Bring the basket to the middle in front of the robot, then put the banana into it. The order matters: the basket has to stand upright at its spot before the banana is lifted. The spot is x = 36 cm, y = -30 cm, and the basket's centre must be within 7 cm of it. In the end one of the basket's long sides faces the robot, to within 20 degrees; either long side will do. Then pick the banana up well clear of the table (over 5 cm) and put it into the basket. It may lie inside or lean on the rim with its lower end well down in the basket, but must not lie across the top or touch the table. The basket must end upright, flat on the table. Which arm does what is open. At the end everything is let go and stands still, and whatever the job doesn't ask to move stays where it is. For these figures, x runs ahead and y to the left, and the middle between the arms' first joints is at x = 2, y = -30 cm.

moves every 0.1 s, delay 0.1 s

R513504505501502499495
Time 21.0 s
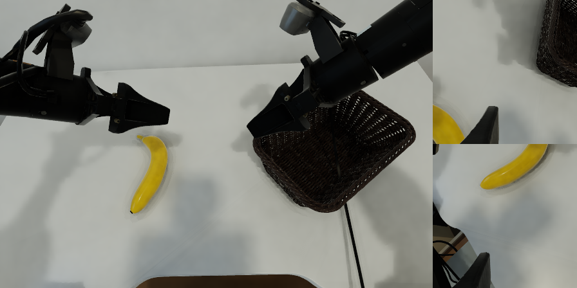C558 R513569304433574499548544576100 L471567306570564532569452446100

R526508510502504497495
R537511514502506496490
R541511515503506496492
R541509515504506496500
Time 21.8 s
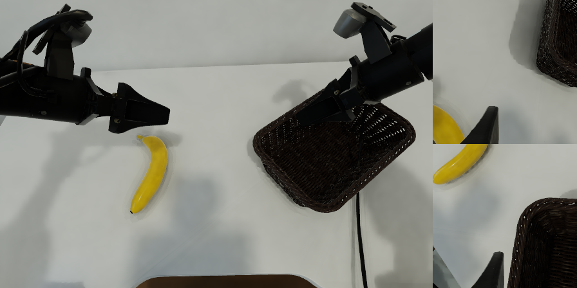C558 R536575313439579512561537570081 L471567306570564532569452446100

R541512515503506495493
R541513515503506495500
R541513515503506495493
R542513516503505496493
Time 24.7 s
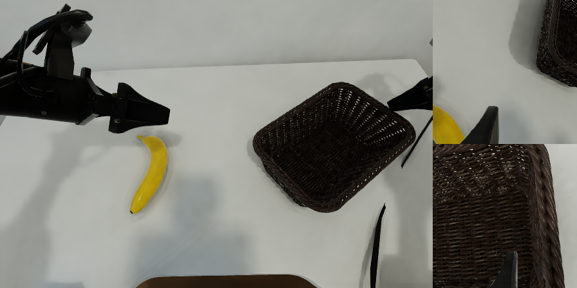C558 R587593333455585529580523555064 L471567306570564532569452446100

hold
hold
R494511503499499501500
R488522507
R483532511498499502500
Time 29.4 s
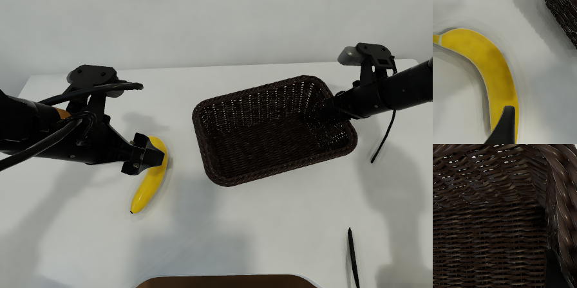C558 R550601332465585538593529522012 L463586298534588532590480461079

R477506502503515498490 L491519496501494512500
R480506503503515498490 L491519496501494511500
R486504504504511499490 L494513498501496508500
R494505506504508498490 L495513500501497506500
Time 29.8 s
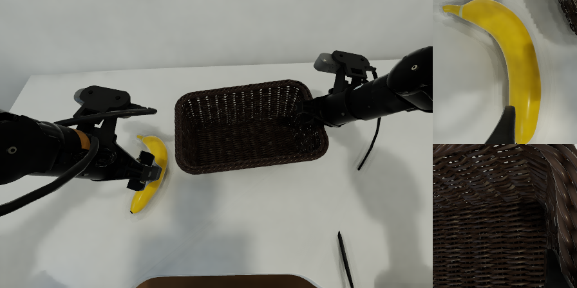C558 R541604330471586541595529508012 L460593295520592533594492467079

R499505507505505497490 L497512500501497504500
R501506508505503497490 L498511500501497504500
R502507508505502497490 L498510501501498503500
R502508508505502497490 L498508501501499503500
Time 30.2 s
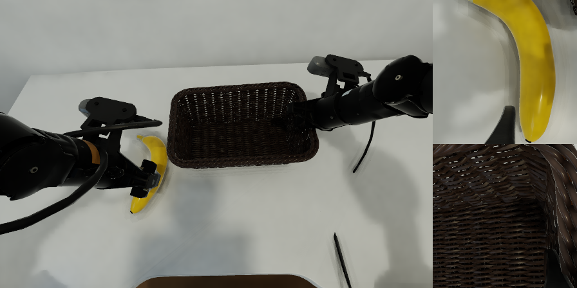C558 R540604330472586543596529504012 L459597294514593533595496469079

R502509507504502497490 L499508501501499503500
R502511507504502497490 L499507501501499503495
R502511506503502497490 L499507501
R503510506503501497490 L500505501
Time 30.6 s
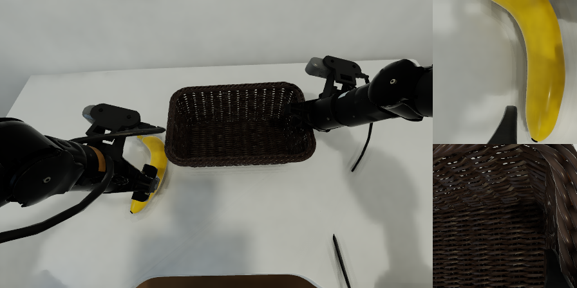C558 R539605330473585544596529502012 L458599294511594533596500471074

R504509506503500497490 L501502502
R505508506504500496490 L502500502
R505507506504499496490 L502499502
R505507506504499496490 L502499502
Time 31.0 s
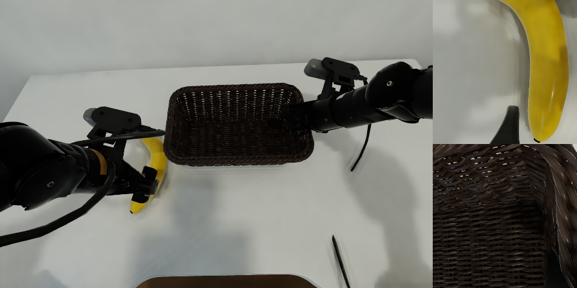C558 R539606330473585545595530501012 L458600294510594533596500471074

R505506505503499497490 L501499502
R504504504502499497490 L501499502
R502502502
R502502501
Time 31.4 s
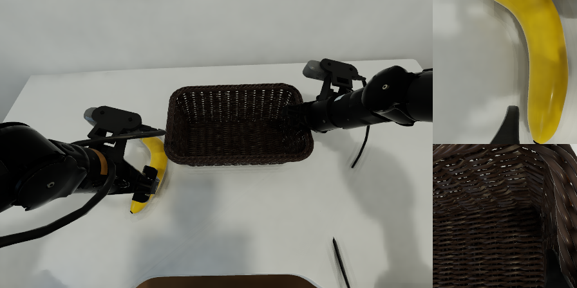C558 R539607331474585547596528502012 L458600294511594534596500470074

R502502501
R502502500
R502502500
R501502500
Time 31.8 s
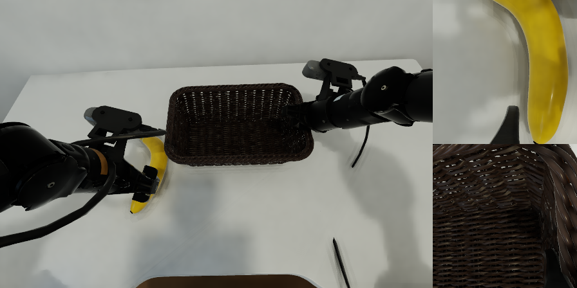C558 R539607332475585547596527503012 L458600294511594534596500470074

hold
R501502499500500500538 L502510504
R501503499500500500538 L503521509
R500502498499500500529 L504531513
R498498498499501502509 L504535514
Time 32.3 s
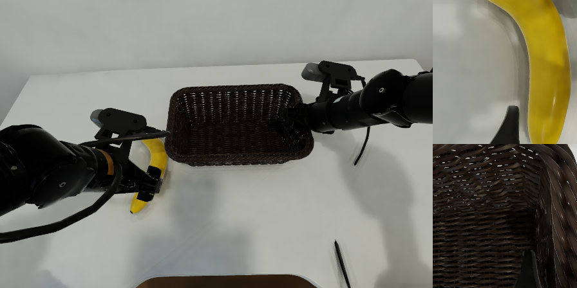C558 R540609332476585547597525505049 L459606296511594533595500470074

R501484492499502503500 L504535515
R504472485499502503500 L504534515
R509462480499503503500 L502523511
R513459479498503504500 L500514506
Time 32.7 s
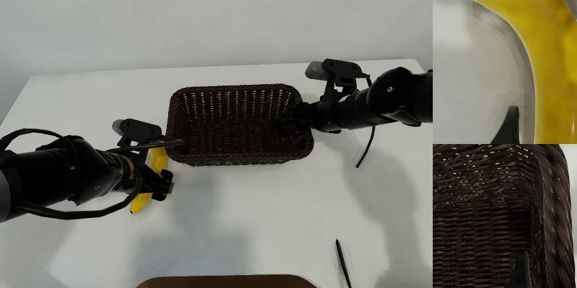C558 R542603330476585548597524506049 L461617301511594533595500469074

R516460480498503503500 L499507503
R521463483498502503510 L498505502500499500460
R525464487498502503510 L498504501499499501460
R527464491499501504505 L497503501499499501460
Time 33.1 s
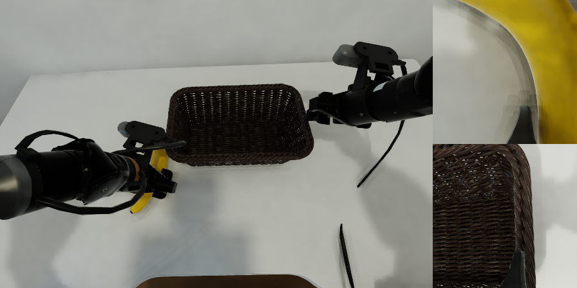C558 R551593325478585547597524503059 L462619302511594534595500469041

R526463492499500503507 L498502501500499500460
R525462492500500504507 L498502501500499500464
R523462493500500504500 L498502501500499500465
R522463493500500504505 L498502500499499500465
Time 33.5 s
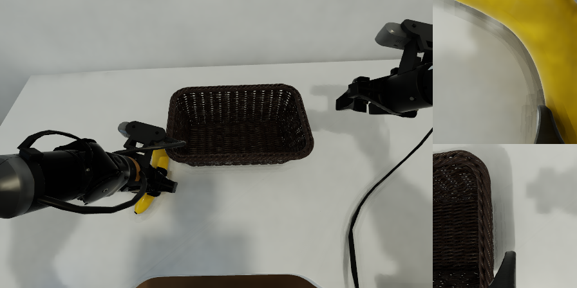C558 R563584324478586547597523503065 L462619302511593534595500470036

R521464493500500504505 L498502500499499500465
R511472493500500505500 L498502499
R500481494501500505500 L498502499
R492486496501500505500 L496488499
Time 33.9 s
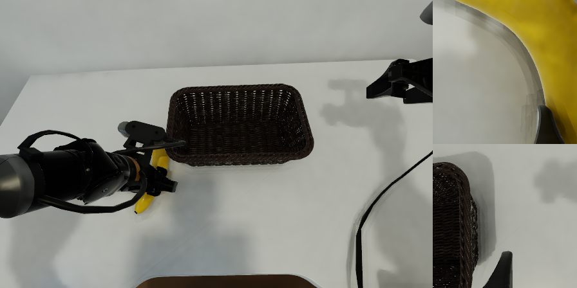C558 R570578323478586546597523503070 L462619302511593534595500470036

R491488497501500504500 L495473499
R491489497501500504500 L496459499
R491488497501500504500 L499452500
R493490498501501504500 L500455500
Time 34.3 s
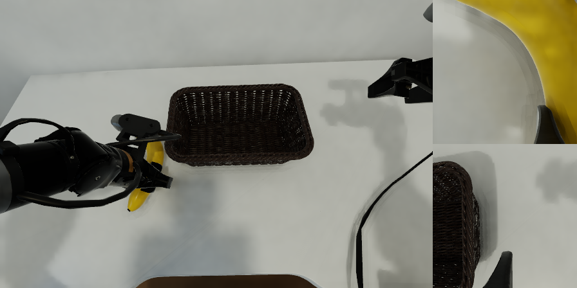C558 R569576323476586546597525504070 L460610302510594533595501470036

R495494499 L499463499
R497497499 L499469499
L500473499
L501476499
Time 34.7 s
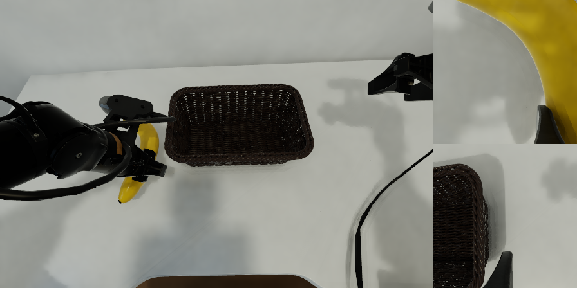C558 R568575323475585547596527503070 L460601302509594532595501470036

L501479499
L501481499
L501482500
L501482500
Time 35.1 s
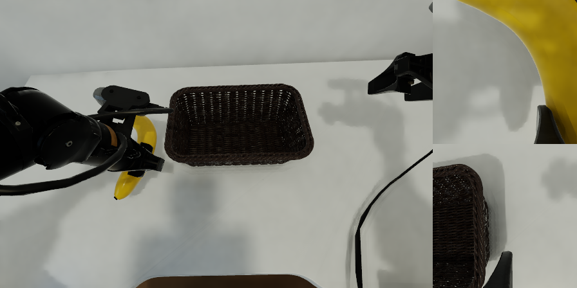C558 R568575323475585547596527503070 L460597302509594532595501470036

L501482500
L501483499
L501486499
L501489499
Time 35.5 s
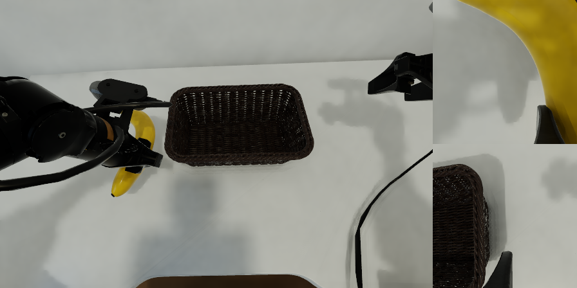C558 R568575323475585547596527503070 L460595302509594532596501470036

L502491500
L502491500
L502493500
L501496500
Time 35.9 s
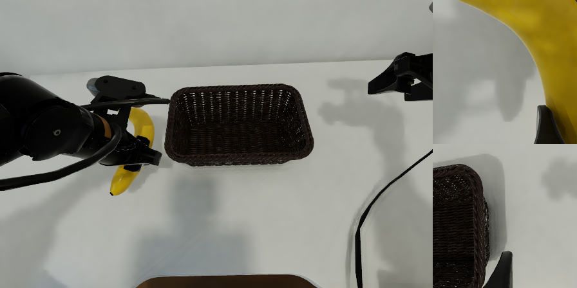C558 R568575323475585547596527503070 L460593302510594533596500471036

L501498499
hold
hold
hold
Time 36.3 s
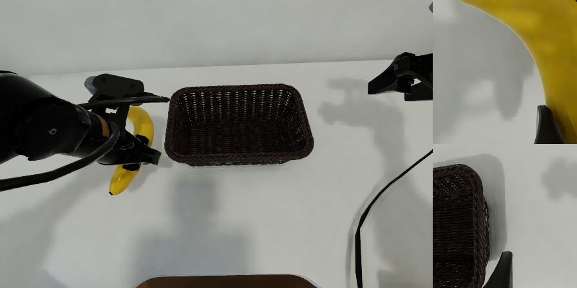C558 R568575323475585547596527503070 L460592302510594533596500471036

hold
L504497503500506500490
L509494506500511500490
L515493509501518501490
L518494511500522501490
L520497511500524502490
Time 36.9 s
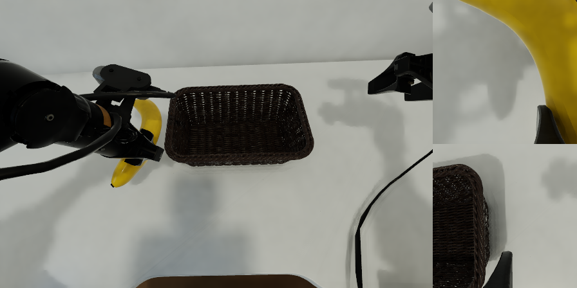C558 R568575323475585547596527503070 L464589305516593533589500455036

L521499512500525502490
L521501512501525502490
L521502512501525501490
L521503512502525501490
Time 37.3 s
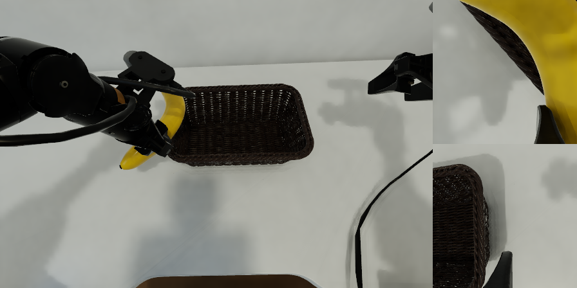C558 R568575323475585547596527503070 L472587309524593529573502431036

L521504512502525501490
L521505512502524502490
L521505512502524502490
L521505512502524502490
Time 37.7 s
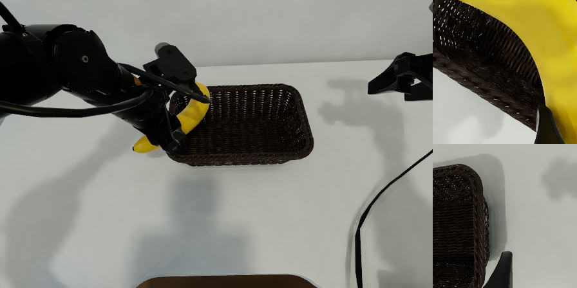C558 R568575323475585547596527503070 L479587313531592524550506414036

L522505511502525501490
L522504511501525501490
L522505510501525501490
L521505510501525501490
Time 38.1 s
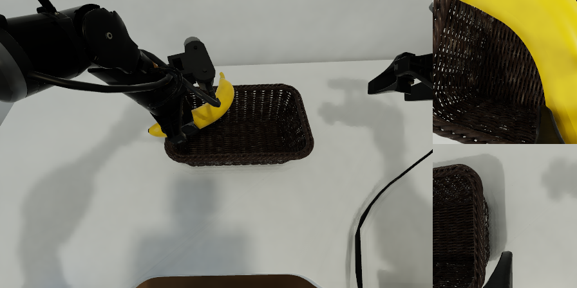C558 R568575323475585547596527503070 L486587318536592517524509403036

L521505510501525501490
L521506510501525502490
L522507509501525502490
L521512509500525502490
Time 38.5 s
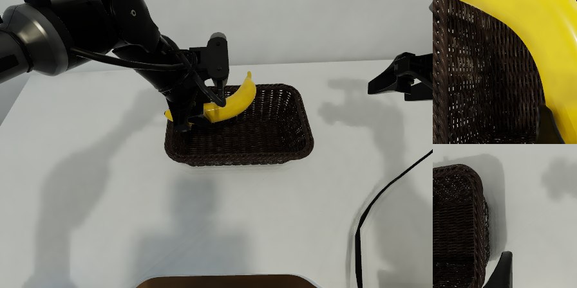C558 R568575323475585547596527503070 L492588323539592510496512401036

L522517507499525502490
L519529505496523502490
L515539502494520503490
L509532499494513502490
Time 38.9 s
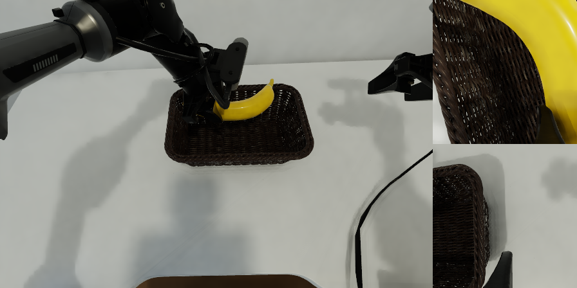C558 R568575323475585547596527503070 L498595327539592499471511405036

L504532497494508502490
L503529496494504502490
L502530497494503502490
L502525497494502502490
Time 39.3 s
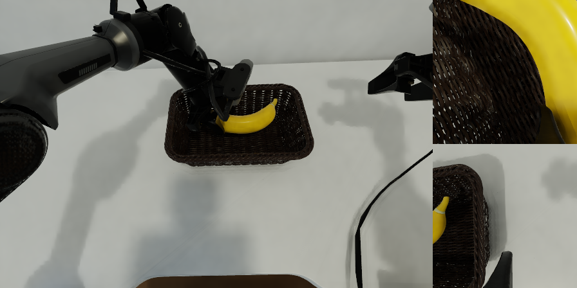C558 R568575323475585547596527503070 L499604327536593492465505407036

L502522497495502501490
L502518497496502501490
L501517497496502501490
L501515497497501501490
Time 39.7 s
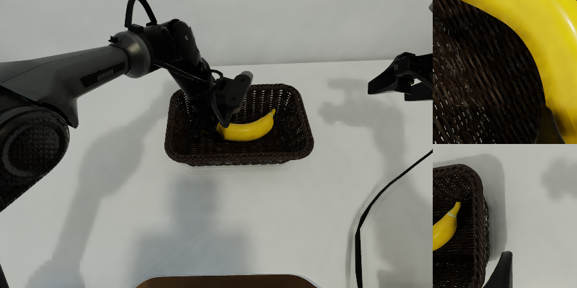C558 R568575323475585547596527503070 L499609327534593488463502407036

L501514497497501501490
L501513497497501501490
L501514497497501501490
L501513497497501501490
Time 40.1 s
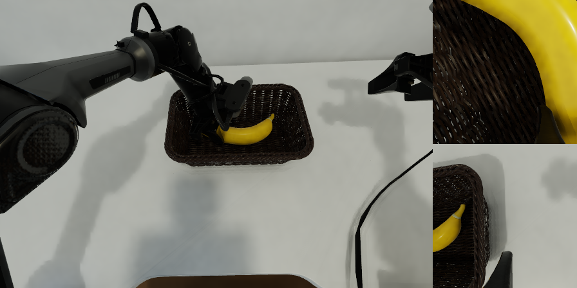C558 R568575323475585547596527503070 L499612326533593486462500407036

L502510497
L502507497
L502505497
L501505498
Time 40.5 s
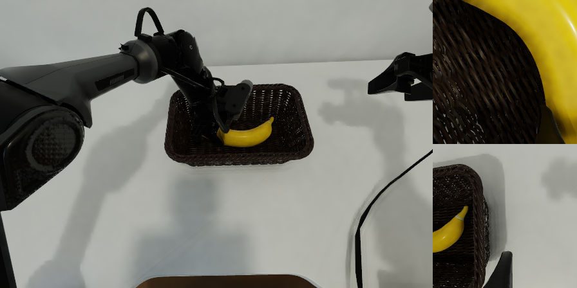C558 R568575323475585547596527503070 L499614326533593485462499408036

L501505498
L501504498
L501502498
hold
hold
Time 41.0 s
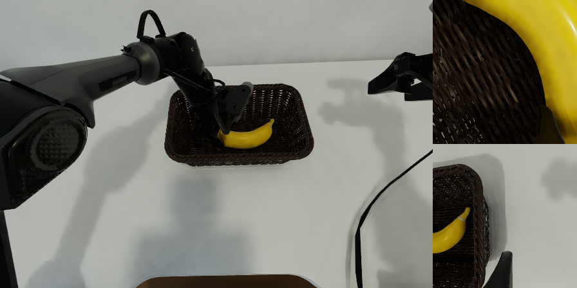C558 R568575323475585547596527503070 L499615326533593484462498408035

hold
hold
L500502499499500500525
L500503499499500500525
L500503500500500500521
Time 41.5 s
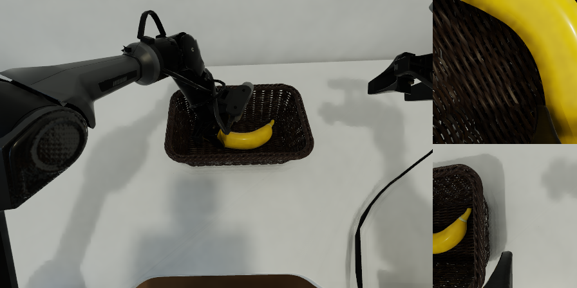C558 R568575323475585547596527503070 L500615326533593484462497408056

hold
L498488501502499499500
L498474501504498498500
L497455501508496497500
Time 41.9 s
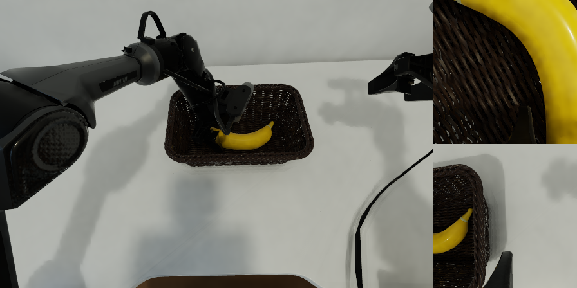C558 R568575323475585547596527503070 L500613326534593485461499408060

L495441501510495496500
L489437493509494496500
L483440486509495497500
L475448476507495499500
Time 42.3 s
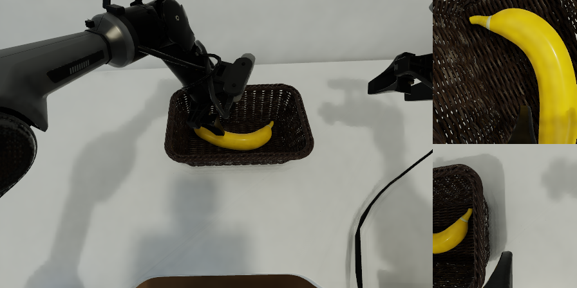C558 R568575323475585547596527503070 L499593325540592497466512407060

L470455471506495499500
L472465473504496500500
L475472477504497500500
L483485486502497501500
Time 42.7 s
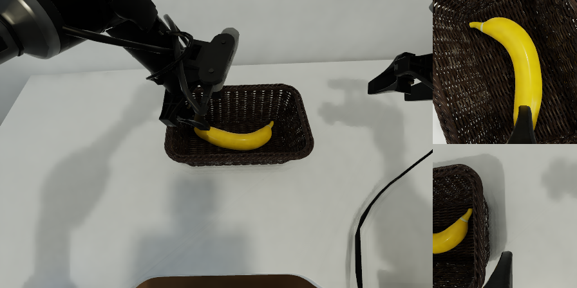C558 R568575323475585547596527503070 L492579316542590505469519407060

L489494493
L492500498
L493501500
L494501500
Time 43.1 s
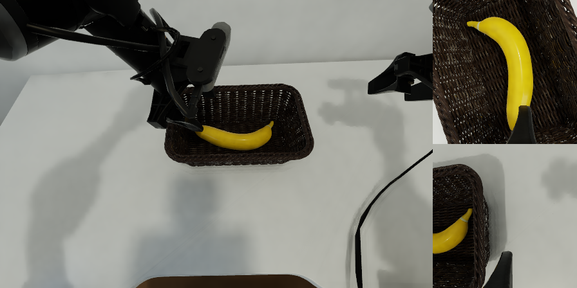C558 R568575323475585547596527503070 L491577314542590506470520407060

L494500500
L495500500
L497500500
hold
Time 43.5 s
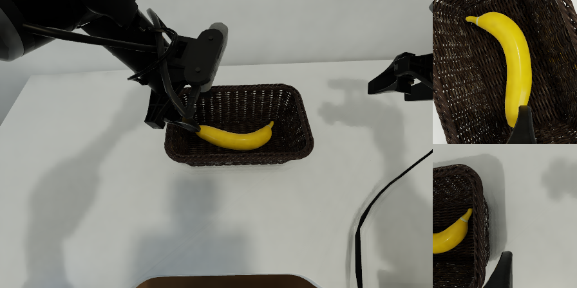C558 R568575323475585547596527503070 L490577314541591506471520406060

hold
hold
hold
hold
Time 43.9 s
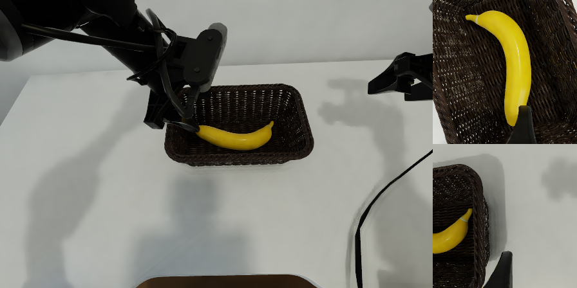C558 R568575323475585547596527503070 L489577314541591506471519406060

hold
hold
hold
hold
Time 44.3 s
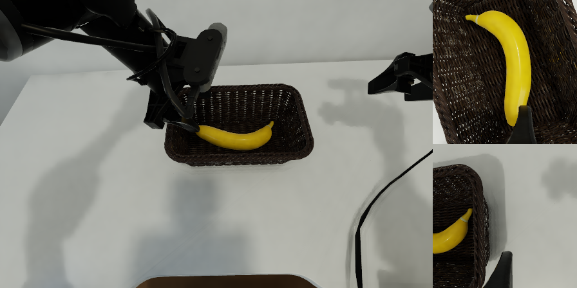C558 R568575323475585547596527503070 L489577314541591506471519406060

hold
hold
hold
hold
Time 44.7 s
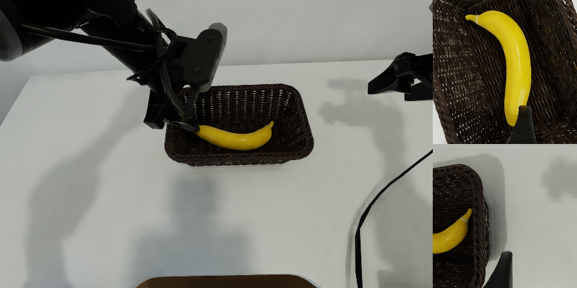C558 R568575323475585547596527503070 L489577314541591506471519406060

done
